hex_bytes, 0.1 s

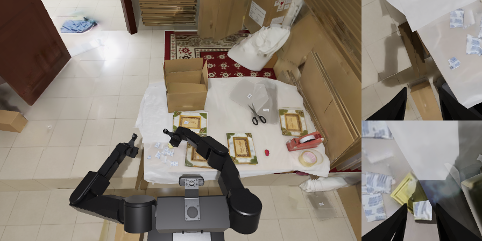R -38 1324 688, -21 98 6, 46 4 89, 38. L -296 1243 588, 17 92 36, 91 0 -42, 42. Camera 1344, 0 83 55, 100 0 0

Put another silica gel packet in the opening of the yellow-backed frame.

7FA8028238008008009E180080080080080080092E
